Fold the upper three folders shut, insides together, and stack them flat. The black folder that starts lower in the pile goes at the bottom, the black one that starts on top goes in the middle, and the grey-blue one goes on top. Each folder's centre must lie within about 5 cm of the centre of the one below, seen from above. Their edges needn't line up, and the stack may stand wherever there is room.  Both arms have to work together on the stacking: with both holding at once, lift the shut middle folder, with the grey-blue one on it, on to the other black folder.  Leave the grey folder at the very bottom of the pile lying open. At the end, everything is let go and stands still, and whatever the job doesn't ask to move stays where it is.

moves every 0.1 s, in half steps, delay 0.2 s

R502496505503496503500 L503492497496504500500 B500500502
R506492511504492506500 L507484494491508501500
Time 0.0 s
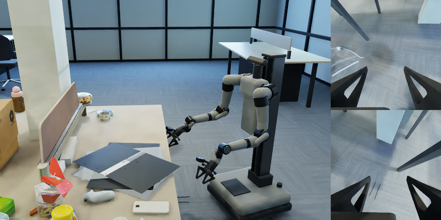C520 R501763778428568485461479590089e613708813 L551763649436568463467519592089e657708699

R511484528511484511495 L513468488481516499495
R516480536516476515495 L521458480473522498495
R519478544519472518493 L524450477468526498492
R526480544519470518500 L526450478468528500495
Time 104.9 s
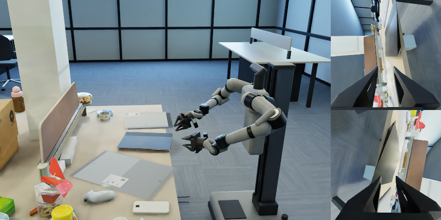C520 R516694699424537446470407480035e609662789 L522688637418518555515598490037e628637583

R503510626497504512500 L502516608506502504500
R497506628497504514500 L502518614506502502500
R501514626495504512500 L501516618506502504500e484614527
R505516624493504510500 L501516620506500504500e484624539
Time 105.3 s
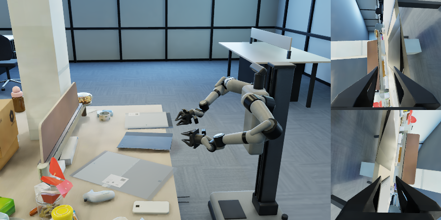C520 R517695723420527447477404485035e615646795 L522690659418512556510599493037e624653585

R496514598500504500500 L501520620508498502500
R501518558504502492500 L502510574506500500500
R503508520 L499500524
R502500504 L498500496
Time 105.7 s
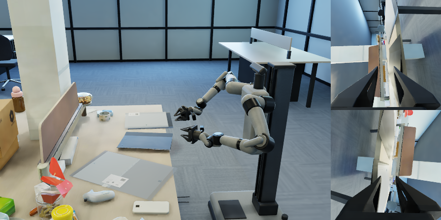C520 R516697743418524449480403486035e618638797 L523693681419508558508600498037e621671591

hold
hold
L498502496
hold
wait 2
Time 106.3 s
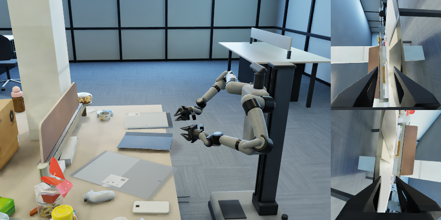C520 R516697744418524448480403486035e618638797 L523693681418508557507600497037e621673593

hold
R501500510498502502506 L499500512500500500505
R497502520498500500506 L499502522500500500505
R507504516498500500500 L503494522
R506502538496502506500 L506488544
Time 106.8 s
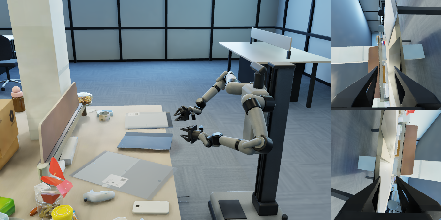C520 R515697745418524448480403487040e619639797 L522695681418509556507600494041e620673595

R515504527 L504486538
R523526547494504500500e556556499 L507488558508502502500e506528544
R519522563492504504500 L500492566506500504500e503548550
R514518575492504506500 L505504586508502500500
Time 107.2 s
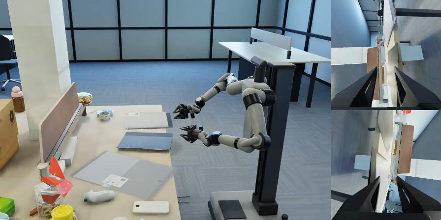C520 R515697751417519447484402489040e623645798 L521695687417508556505600494041e620674602

R511516549496504504500e537554490 L507504560506502498500
R503504550496504508500e533556486 L499500552504500502500
R503502560493502510500 L499502564
R497498556497506510500 L503500558e492534540
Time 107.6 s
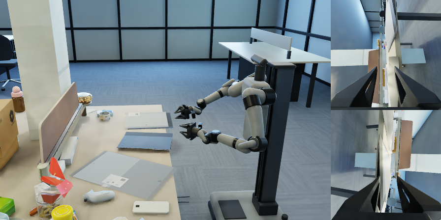C520 R518699762416514448487401493040e631656795 L522697699417506556504600496041e619681611

R499492546495502510500e513550481 L501496558506502502500e494534544
R503496556493500512500e508568468 L499504564
R495500558496506508500 L501502554
R496498544496504508500 L503496560506500502500
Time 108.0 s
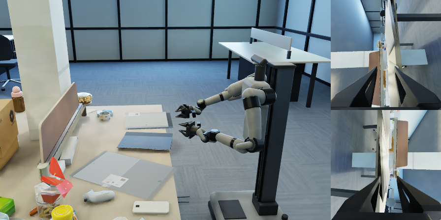C520 R518701775415508449493400496040e633665791 L521699710417505556503600496041e617686619

R495494550495502512500e478566455 L498500566504498504500
R496498546493506510500e480560457 L505500556
R487514511494502506500 L503496552506502502500
R484524497 L496500546e492520544
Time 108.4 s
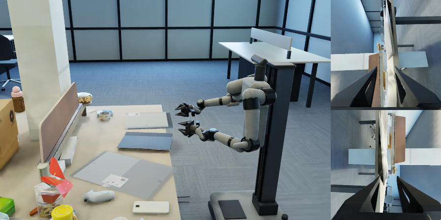C520 R518700786412501452499400500040e630675784 L522701722418503557503600498041e615689629

R480518503e466536464 L495498550506500502500e494520546
R490508499 L500494534506500502500
R492510498 L499512522
R494512498 L493518516
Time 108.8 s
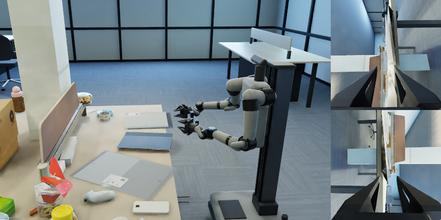C520 R515704786413500451500400501040e625681778 L520701729417501556501600499041e614691636

R494512498e483520473 L493516518
R496510496e484522469 L493504516
R494510496 L495502516
R496510498 L497502514
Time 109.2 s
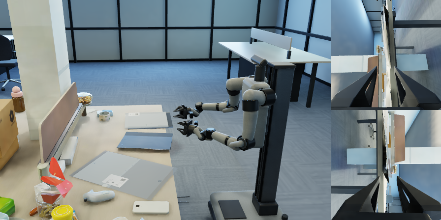C520 R515705785413500451500400501040e623683775 L519705731417502555502600498041e613692639

R496506500 L497504512e509510519
R498504502e491512483 L497504512e509512521
R500504502e489514479 L499508512
R498506498 L503502512
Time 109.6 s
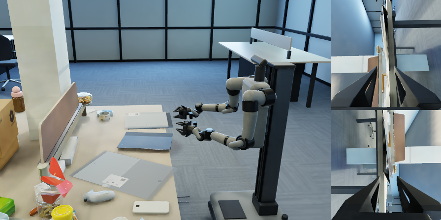C520 R515706784413501450499400500040e622685773 L517707732417502555501600498041e613693642

R498508496 L502496508
R500504502 L502494506
R500504502 L502496506
R500506500 L504496506
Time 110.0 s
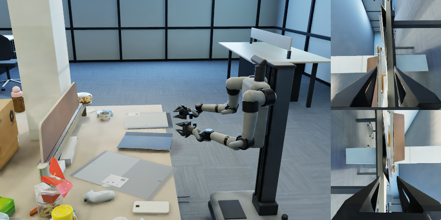C520 R514706785413500451499400501040e621685771 L517708732417502555502600498041e613693643

R500504498 L504494506
L502496506
L502500504
hold
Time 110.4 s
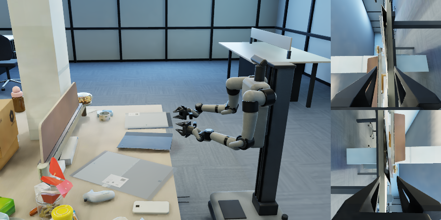C520 R514706784413501451499400501040e621686771 L518707733417501556501600499041e613693643

hold
hold
R492504498 L494502506502502500500
R486506493 L487502511
R473500489 L473502519
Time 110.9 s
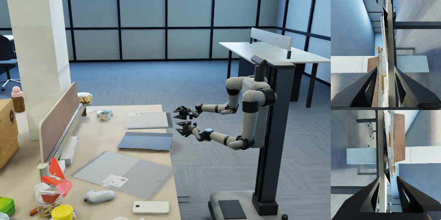C520 R514706784413501451499400500040e620686771 L518707734418500557501600500041e613693645

R461500480 L463498526
R457498478 L454492530
R459496480e465500484 L456490532
R469498486e473502485 L467490524e482494539
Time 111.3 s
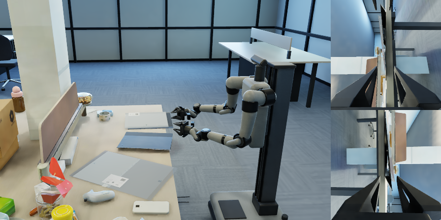C520 R508707781413502451498400500040e616685770 L512709738418501557502600500041e609692650

R479498487 L477492515e493500528
R490498495500502504460 L490500507502500500460
R496498498500502502460 L502510506500502498460
R500502498500500502474 L502506500500500500474
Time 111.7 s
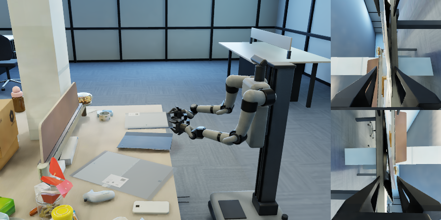C520 R504706779413501451499400500026e612684768 L506706741418500557500600501026e606690655

R498498498498500502482 L500502500500500500495
R498496500498500502483
R500498500498500502483
hold
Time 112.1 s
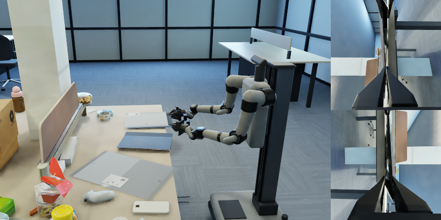C520 R504707779413502451499400499018e612684768 L506707741418500557501600501003e606690656

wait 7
R500490500 L500492500
R500478500 L500482500
R498458492 L500458498
R499438490 L500440496
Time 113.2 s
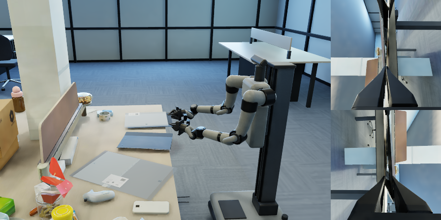C520 R504706779412501452498400501018e613685767 L507706741418500557501600501003e606691655

R498442470 L497444476
R499456450502502502490 L496458456500502500498
R500482424 L496478428500504500498
R501494410498504500490 L495492414500506500498
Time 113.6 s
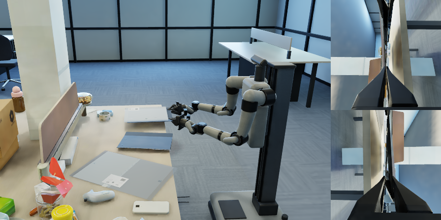C520 R504694775412501452500400499018e617690762 L506694737418499557500600501003e608691648

R501496404498506500490 L495496408498506500498
R501492406498506500490 L497494408498506500498
R501490410 L497494412500506500498
R501492412500504500490 L497496414
